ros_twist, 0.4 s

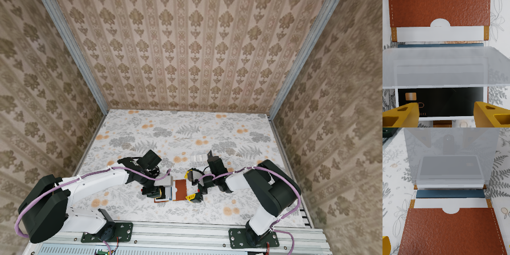R 192 -22 39, -10 90 -43, 99 12 1, 92. L 175 109 55, 3 -34 -94, -99 -11 1, 42. Camera -116 -40 837, 65 1 -76, 3 -100 1

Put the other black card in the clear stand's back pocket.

right_twist: {linear: {x: -0.002, y: 0.002, z: 0.000}, angular: {x: 0.00, y: 0.00, z: 0.00}}
right_gripper: {position: 0.093}
left_twist: {linear: {x: 0.004, y: -0.007, z: -0.010}, angular: {x: 0.02, y: 0.02, z: 0.00}}
left_gripper: {position: 0.041}
